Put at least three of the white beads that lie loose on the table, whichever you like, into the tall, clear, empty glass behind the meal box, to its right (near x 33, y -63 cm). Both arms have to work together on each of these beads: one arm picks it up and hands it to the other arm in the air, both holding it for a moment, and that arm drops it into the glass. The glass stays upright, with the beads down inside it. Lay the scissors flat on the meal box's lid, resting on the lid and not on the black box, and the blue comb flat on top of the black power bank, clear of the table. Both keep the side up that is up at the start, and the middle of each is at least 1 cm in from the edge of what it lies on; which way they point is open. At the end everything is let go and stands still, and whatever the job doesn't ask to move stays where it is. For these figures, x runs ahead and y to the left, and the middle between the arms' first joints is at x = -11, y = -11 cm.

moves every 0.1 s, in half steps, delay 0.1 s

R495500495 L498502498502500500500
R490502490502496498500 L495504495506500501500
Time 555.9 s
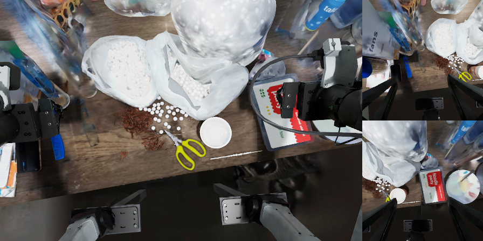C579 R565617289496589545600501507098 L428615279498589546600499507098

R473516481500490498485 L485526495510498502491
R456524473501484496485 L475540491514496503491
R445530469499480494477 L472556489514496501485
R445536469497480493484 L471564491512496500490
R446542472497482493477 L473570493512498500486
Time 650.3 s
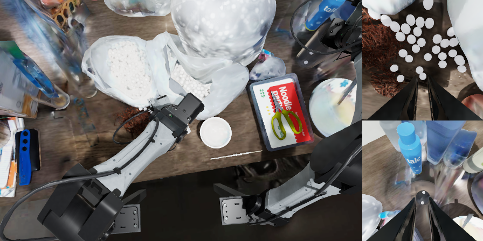C579 R614653345524579556592500460026 L493689281493598516592500540022

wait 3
R500486502 L502498502500500500495
R499468504502500500500 L502498502500500500495
R499434508508498501500 L502498500500500500495
R500396512516496503500 L500498500500500500495
R499398514518496503500 L500498500500500500495
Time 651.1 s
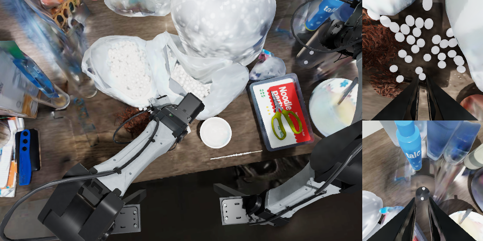C579 R613652343523582553592500460026 L493689281493598516592500540016

R482408497517494509500 L500498500500500500495
R462420475513492519500 L500498500500500498495
R449436458509490526500 L500498500500500498495
R444438451511490529500 L500498500500500500495
R440448440508490532505 L500498498500500500495
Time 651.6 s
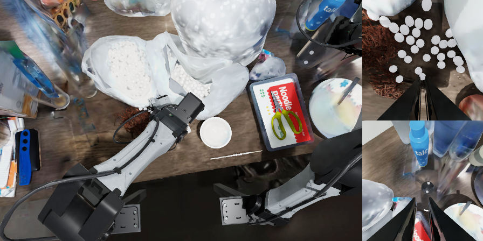C579 R605645338510585552593510465026 L493689281493598517592499540010

R439464434504490535505 L500498498500500500495
R439466434505490538511 L500498498500500500509
R437460435507488538508
R435454437509488538508 L500496500
R430452438509488538500 L502492502500500498500
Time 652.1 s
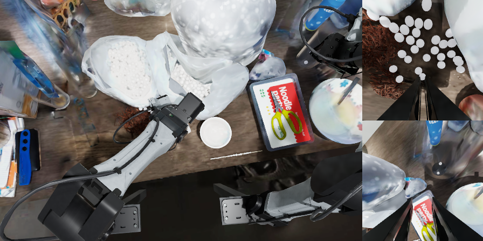C579 R594646323487588545590529468040 L493689281493598517592499540010

R428456440509488538500 L506468509503500496500
R426458441509488540500 L512444512505500493500
R430458450509488538500 L517420509506502491500
R435458457510488534500 L516404501506506489500
R443460467511490529500 L518398501507506485500
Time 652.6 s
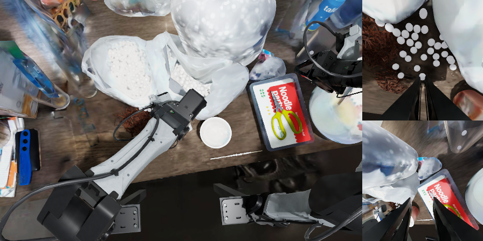C579 R581645311463585538583549472042 L494682282493598516592500540010

R438460464511490530500 L528396501512514480500
R426462460510488534500 L533400498515522476500
R417462456509486538500 L538420495519532475500
R414460459509486540500 L542438492523540474500
R413460463508488542500 L543458488523544476500
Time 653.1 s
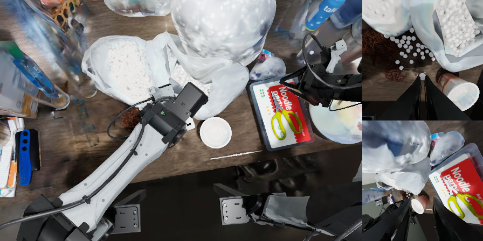C579 R569645302445577533572564473042 L500666286509595529595483527010

R409460465508488542500 L533476474520546481500
R409460467506488544500 L531478475520546481500
R408460468506490544500 L533472478520546481500
R410460469506490544500 L534466482522546480500
R411460467506490544500 L534466484522546480500
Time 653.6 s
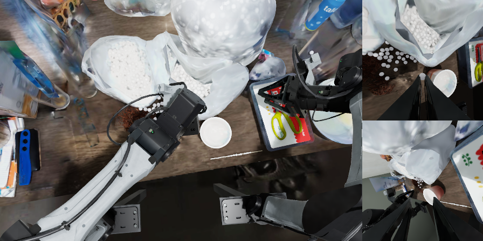C579 R552645295425562523557578474042 L508660286531586541594467499010

R418458468506492542500 L534470482522546480500
R427460468509492540500 L534470480522548480500
R447460480510496532500 L534470480524548480500
R463462491514498525500 L534468480524548478500
R480466498514500515500 L534468480524548478500
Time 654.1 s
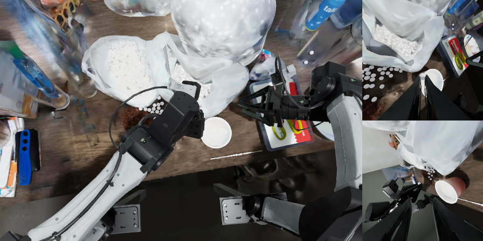C579 R541644289414548517543586473042 L516655288551574545586458471010

R488472500512502510500 L535468478522548480500
R496482501507502503500 L537478478522548482500
R498492500504502501500 L539488479520548481500
R500490502 L537488478520550481500
R498490502 L537490478520550481500
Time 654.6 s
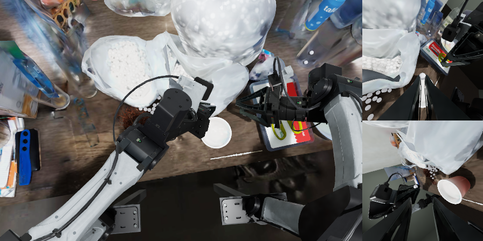C579 R540644289413546516541587472042 L525647289574554540566455440010

R498488502 L538478481522548480500
R498486502 L538472481522546480500
R498486502 L528482479515536486500
R498486502 L526480480515534486500
R498486502 L527472485517534485500
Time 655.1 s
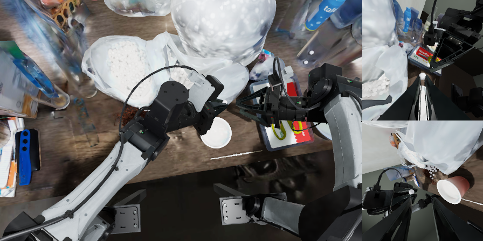C579 R540644289413546516541587472042 L531643289586541530547459422010

R498486502 L521484486513530486500
R498486502 L513498484508524491500
R498486500 L507498485505518495500
R498488500 L501504484501512496500
R498492502 L499506486500508498500
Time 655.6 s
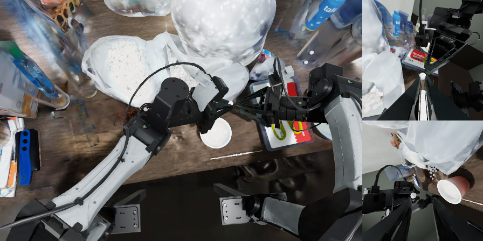C579 R540644289413546517541587473042 L534643289591535522536461415010

R498494502 L497514485498506500500
R498494502 L495522485496506501500
R498494500 L493526482493504503500
R498494500 L495528485493502503500
R498494500 L496524487493500503500
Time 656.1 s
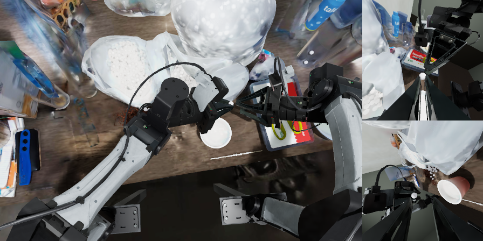C579 R540644289413546517541587473042 L534643289591534522535462414010

R498494500 L496520489495500503500
R498494500 L496518489
R498494500 L494518489
R498496500 L496518487494502501500
L496518487494502501500
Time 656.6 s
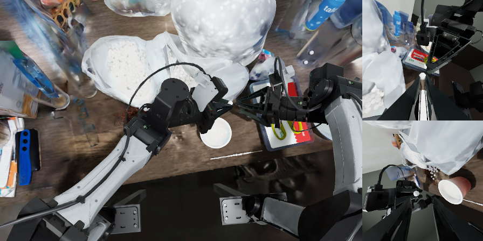C579 R539643289413545518540588474042 L534644289591535523536462415010

L496518487494502501500
L494518487494502501500
L494518487494502501500
L494518487493502503500
L496516487493502503500
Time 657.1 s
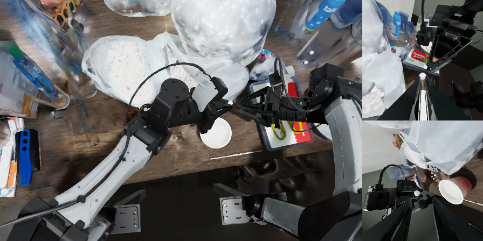C579 R539643289413545518540588474042 L534644289591535523536462415010

L496516487494502501500
L496516487494502501500
L496514487494502501500
R496498501 L496516487494502501500
R489496504502500502500 L496516487494502501500
R479498504 L496516487494502501500
R475500505 L496516487494502501500
R475502503 L496516487494502501500
R483502503495502503500 L496512487
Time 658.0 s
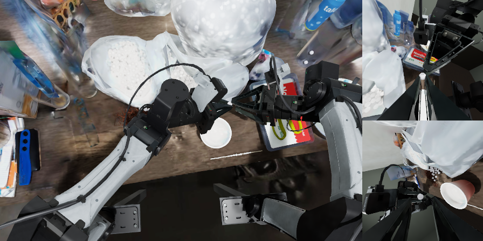C579 R535643290412544519540589478042 L534645289591536523537461415010

R486504501493502503500 L498504491
R487504504495502503500 L499500494
R489502502 L501496494
R494500499 L501496494
L501498494
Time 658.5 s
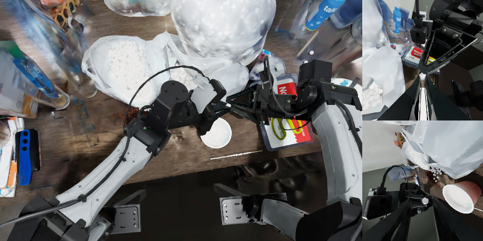C579 R533644291412543519539589477042 L533646288590536523537461416010

R500506500496500499500 L501496494
R502512502494500497500 L501498494
R502512502494500497500 L501496494
R502512502494500497500 L501498494
R502512502 L501498494
R504512503 L501498494
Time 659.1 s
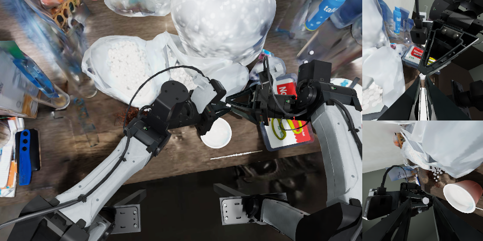C579 R533643291412543519539589476042 L533646288590536523537461416010

R504512503 L501496494
R504512503 L501498494
R504512503 L501496494
R504512503 L501496494
R504512503 L501496494
R504512503 L501498494
R502510502 L501498494
R502508502 L501498494
L501496494
